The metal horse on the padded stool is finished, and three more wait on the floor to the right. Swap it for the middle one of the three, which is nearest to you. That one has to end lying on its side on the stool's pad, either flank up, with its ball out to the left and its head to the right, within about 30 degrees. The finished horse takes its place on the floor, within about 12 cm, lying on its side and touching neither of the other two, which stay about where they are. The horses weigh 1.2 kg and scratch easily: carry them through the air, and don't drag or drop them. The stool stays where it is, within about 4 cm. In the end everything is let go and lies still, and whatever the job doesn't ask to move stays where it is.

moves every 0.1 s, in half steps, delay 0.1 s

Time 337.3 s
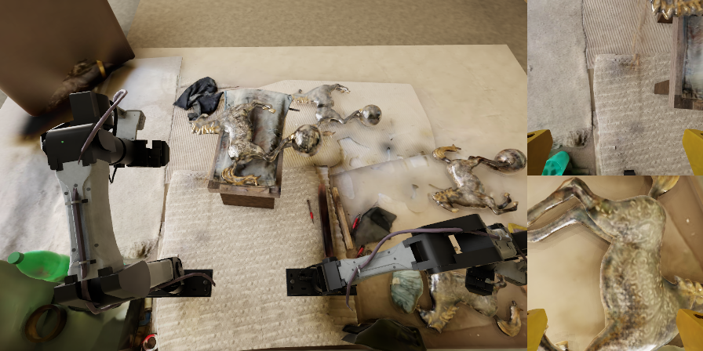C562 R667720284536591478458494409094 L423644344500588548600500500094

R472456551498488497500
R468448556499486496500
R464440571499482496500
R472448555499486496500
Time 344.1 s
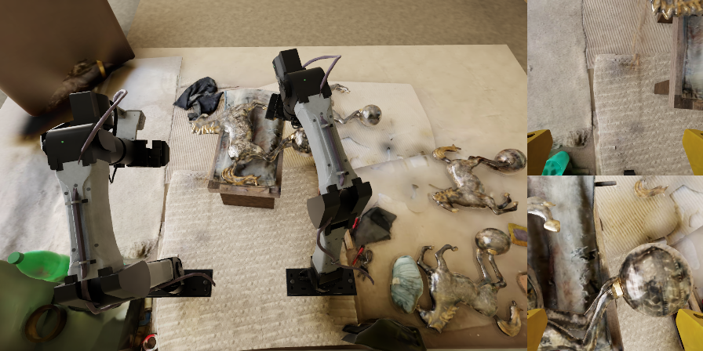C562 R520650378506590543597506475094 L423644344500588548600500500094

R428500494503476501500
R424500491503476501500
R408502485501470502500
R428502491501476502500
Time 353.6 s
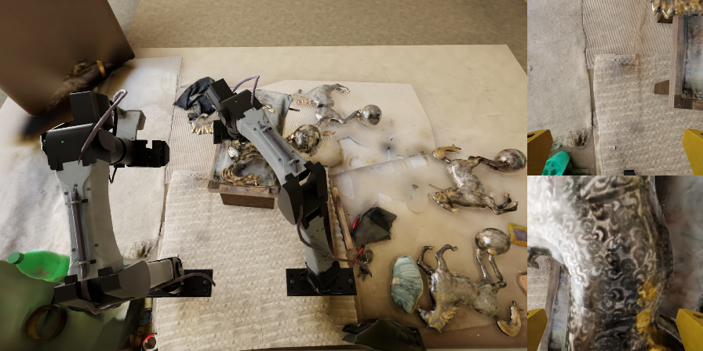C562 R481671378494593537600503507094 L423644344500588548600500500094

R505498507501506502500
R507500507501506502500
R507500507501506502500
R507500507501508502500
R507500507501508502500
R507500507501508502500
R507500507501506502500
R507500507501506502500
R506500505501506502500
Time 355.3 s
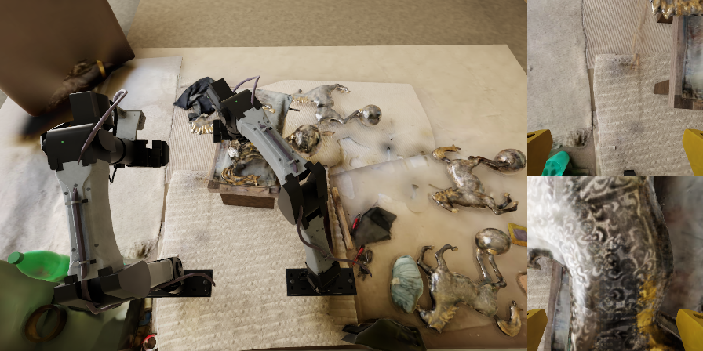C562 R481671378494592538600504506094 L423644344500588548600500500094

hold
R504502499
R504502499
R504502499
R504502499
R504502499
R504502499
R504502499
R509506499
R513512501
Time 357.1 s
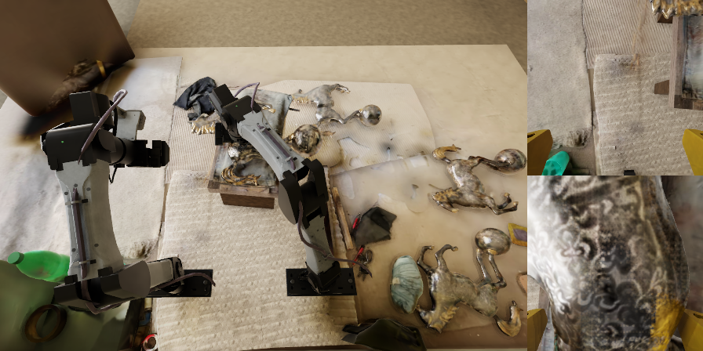C562 R481678380494592538600505504094 L423644344500588548600500500094

R507506500
R506506501
R506506498
R508506497
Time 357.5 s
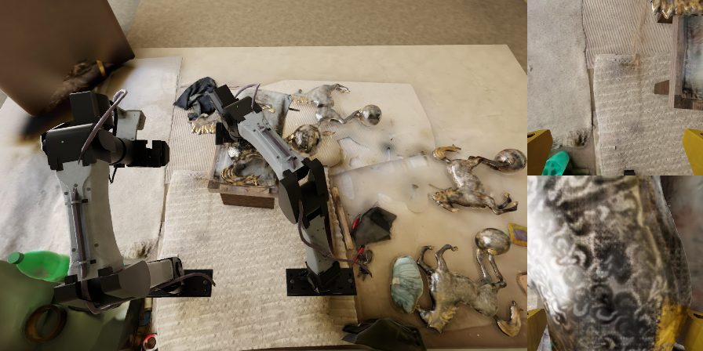C562 R481678381494592539600505503094 L423644344500588548600500500094

R507506495
R507504495
R507504495
R507504495
R507504495
R507504495
R507504495
R507502495
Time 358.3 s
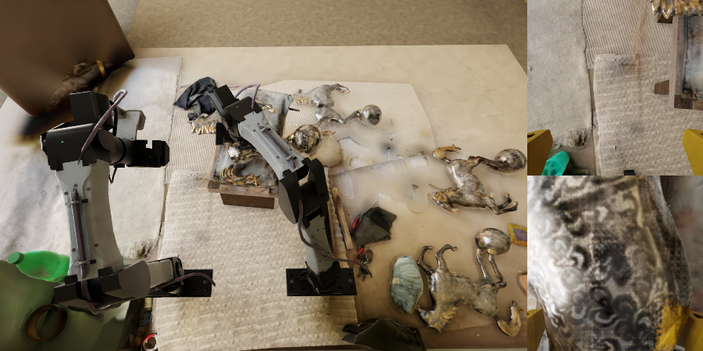C562 R481679381494592538600505503094 L423644344500588548600500500094

R504500495
R502496496
R501496497
R501494497
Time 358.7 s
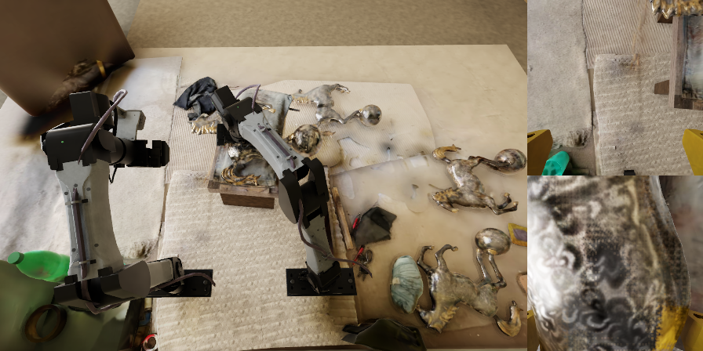C562 R482680381495592538600504504094 L423644344500588548600500500094

R501496497
R501494497
R501494497
R501494497
R501494497
R501494497
R501496497
R501496497
R501494497
R501494497
R501494497
R501494497500500500460
R501494497500500500460
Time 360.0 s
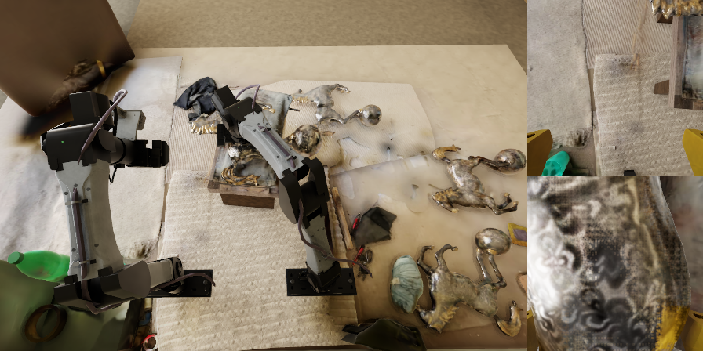C562 R482680382495592538600503506089 L423644344500588548600500500094

R498496494499504503460
R498496494498504501460
R498496494498504501460
R501462504511504502490
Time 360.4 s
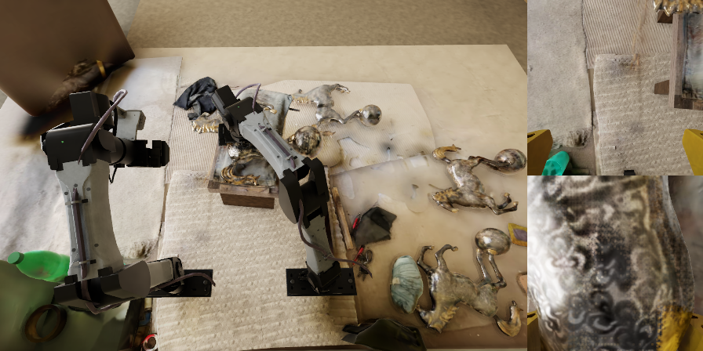C562 R482680382494592538600503506085 L423644344500588548600500500094

R505428514522506504490
R505430514522506504490
R505432514522506504490
R505432514522506504490
R505432514521506503490
R506432513521506503490
R505432514522506504490
R507418517525506505490
R511404519529508504490
R513386523535508505490
R514368524541510506490
R514364524541510506490
R514360524541510506490
R514360524541510506490
R514360527542510508490
R513356530542508508490
R511356531542508508490
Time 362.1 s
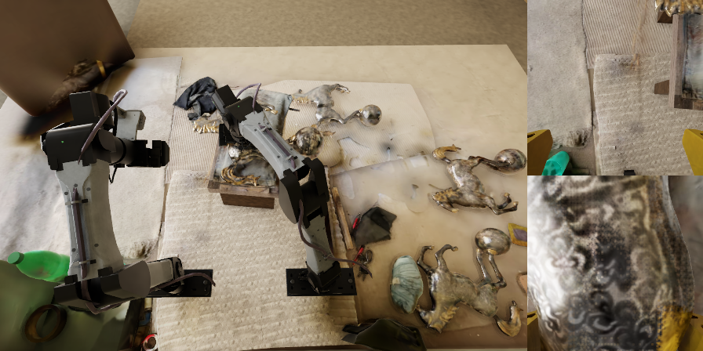C562 R482679381495593537600503505085 L423644344500588548600500500094

R509358530543508507490
R509360530543508507490
R510360529541508506490
R511360531541508506490
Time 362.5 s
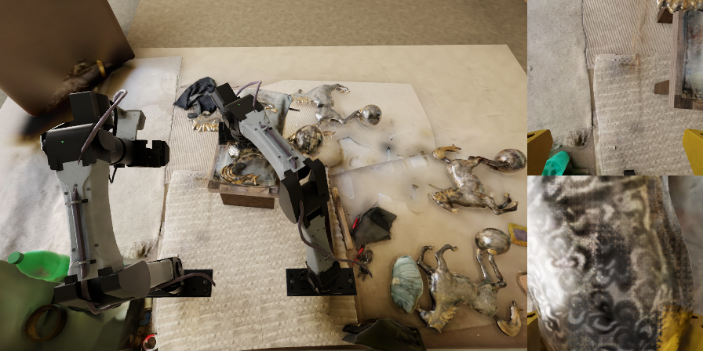C562 R483677381495593538600503505085 L423644344500588548600500500094

R509360535542508508490
R510374532541508506490
R510384529538508506490
R511392527537508504490
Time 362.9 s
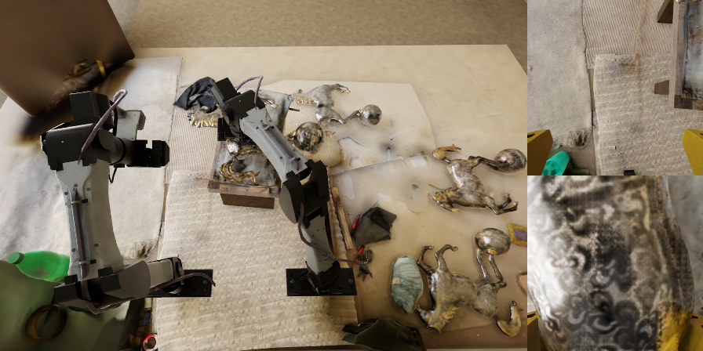C562 R482672381494592540600505505085 L423644344500588548600500500094

R511392527537508504490
R511392527537508504490
R512392528537508504490
R512392528537508504490
R514396527536508502490
R512398525534508504490
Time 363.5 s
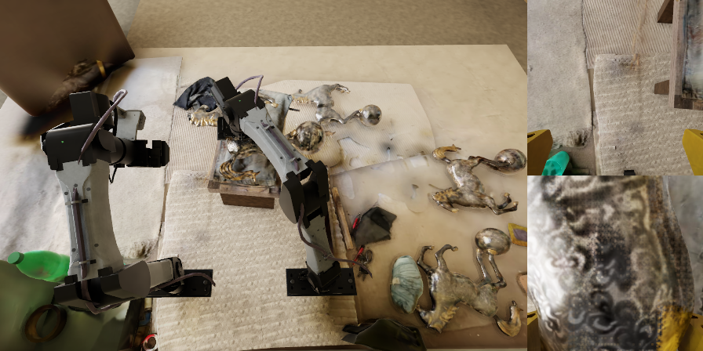C562 R482672382494591541600505505085 L423644344500588548600500500094

R512400525534508504490
R514402524534508504490
R513404523533508502490
R513404523533508502490
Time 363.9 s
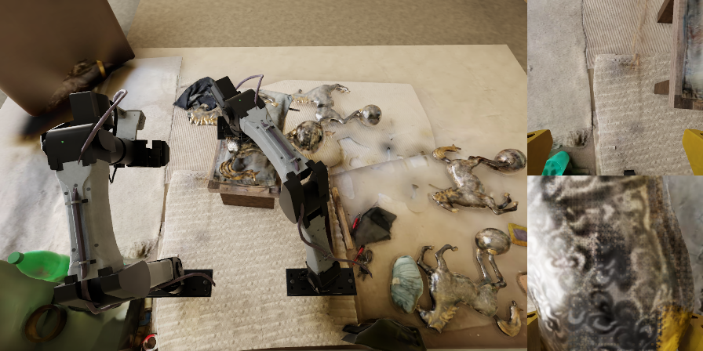C562 R482671382494591541600505505085 L423644344500588548600500500094

R514404524533508502490
R514404524533508502490
R514404524531508503490
R514404524531508503490
R514404524531508503490
R513408523531508503490
R513412523531508503490
R515412521530506501490
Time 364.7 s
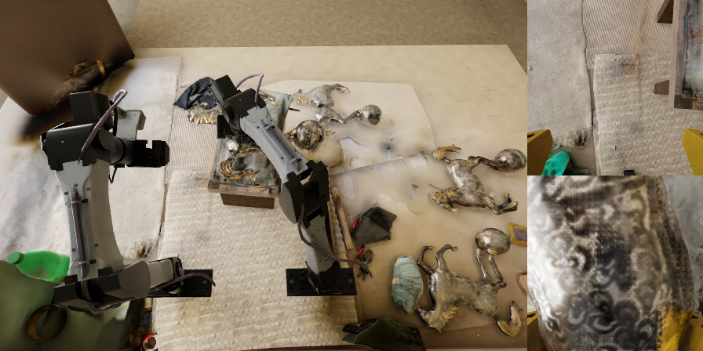C562 R482670382493590542600505505085 L423644344500588548600500500094

R515412521530506501490
R512412521530506501490
R512412521530506501490
R513412523530506501490
R515412521530506501490
R513412523530506501490
R512412521530506501490
R512412521530506501490
R515412521530506501490
R515412521530506501490
R513412523530506501490
R512412521530506501490
R512412521530506501490
R513412523530506501490
R515412521530506501490
R515412521530506501490
R512412521530506501490
R512412521530506501490
R515412521530506501490
R515412521530506501490
R513412523530506501490
R512412521530506501490
R512412521530506501490
R515412521530506501490
R515412521530506501490
R514412520530506501490
R512412521530506501490
R512412521530506501490
R515412521530506501490
R515412521530506501490
R515412521530506501490
R512412521530506501490
R512412521530506501490
R514416520530506501490
R514422517527506501490
R514424517526506502490
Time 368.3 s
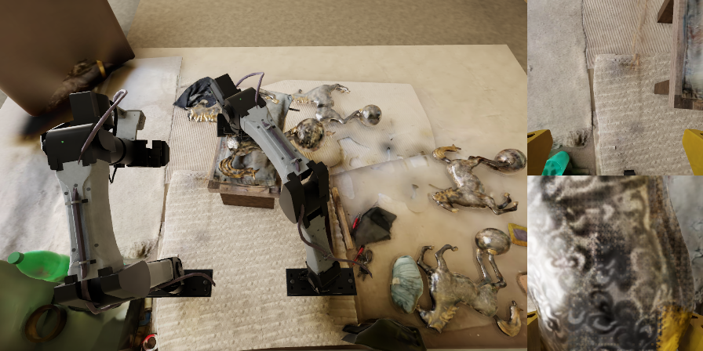C562 R482669383494590544600505504085 L423644344500588548600500500094

R515424514526506502490
R515424514526506502490
R515422514526506502490
R515418514526506502490
R513416513526506502490
R515412511527506504490
R516412513527506504490
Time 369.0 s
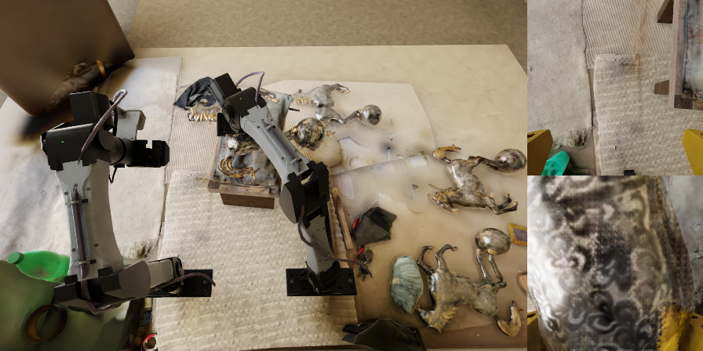C562 R482668383494589545600505504085 L423644344500588548600500500094

R515412511527506504490
R515412511527506504490
R515412511527506504490
R515412511527506504490
R515414511526506502490
R516420509524506503490
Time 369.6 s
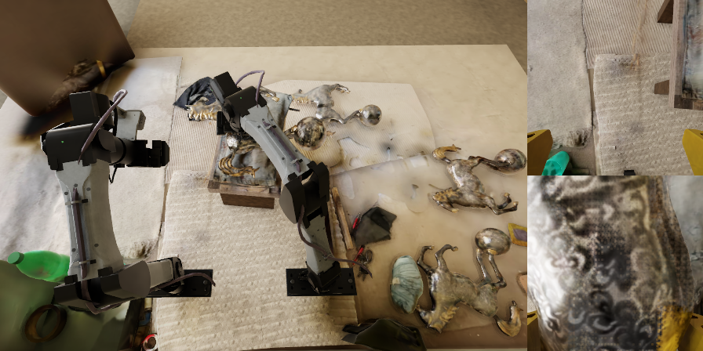C562 R482666384493588547600506504085 L423644344500588548600500500094

R515438504518504502490
R511460502513502501490
R508474504509502499490
R505478504509502499490
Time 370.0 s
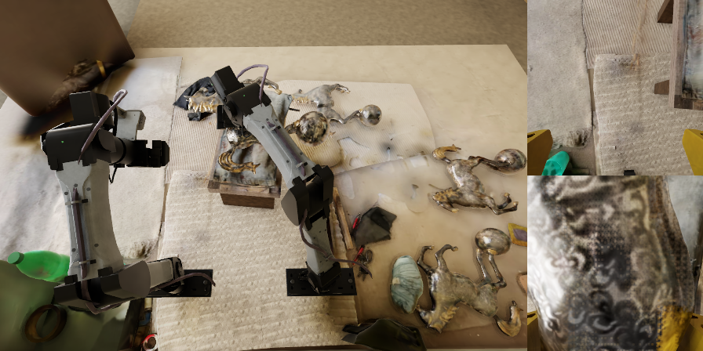C562 R484660384493585552600506503085 L423644344500588548600500500094

R505478504509502499490
R505478504509502499490
R505478504507502500490
R505478504507502500490
R505478504507502500490
R505478504507502500490
R505478504507502500490
R503480505507502500490
R505482504507502500490
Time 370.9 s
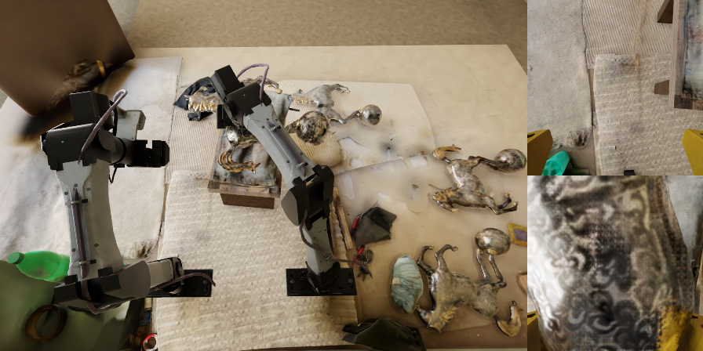C562 R484659385493585552600506503085 L423644344500588548600500500094

R505484504507502500490
R504484502507502500490
R528488512506506498490
R552492523504512499490
R575496529504516499490
R596502534503520498490
R587508525499518496490
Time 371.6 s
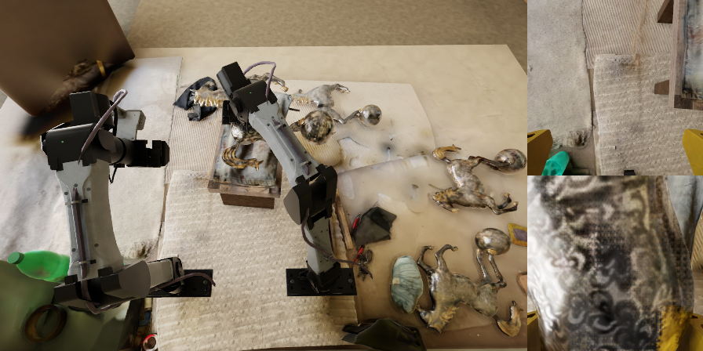C562 R490658388495584554600508497085 L423644344500588548600500500094

R582512521497516495490
R578516522495514496490
R580516521494514495490
R584518520494514495490
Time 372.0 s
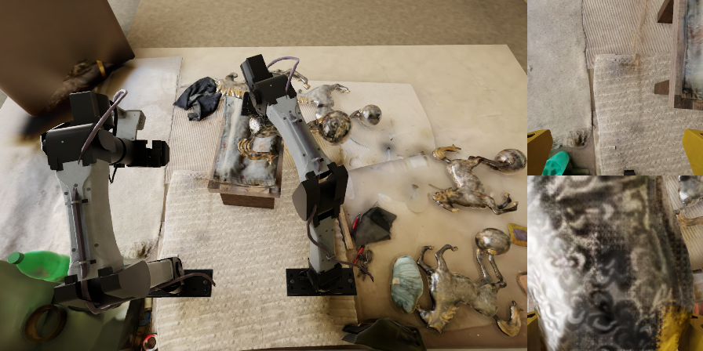C562 R504658393501584555599508485085 L423644344500588548600500500094

R588516522495514496490
R586516526496512498490
R558516518496506498490
R557516517496506498490
